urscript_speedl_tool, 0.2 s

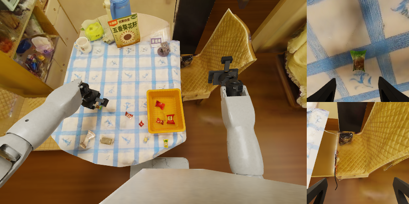R 353 693 439, 10 61 79, 99 -15 -1, 89. L -348 861 323, 0 100 -1, -31 -1 -95, 56. Base. Head 0 69. Camera 932, 0 93 36, 100 0 0

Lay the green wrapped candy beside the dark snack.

speedl(in_tool([0.000, 0.000, 0.000, 0.00, 0.00, 0.00]), a=5) # right
rq_move(2) # right
speedl(in_tool([-0.006, 0.020, 0.095, 0.00, -0.02, 0.02]), a=5) # left
rq_move(114) # left
set_base([0.000, 0.000, 0.00])
set_head([0.00, 0.00])
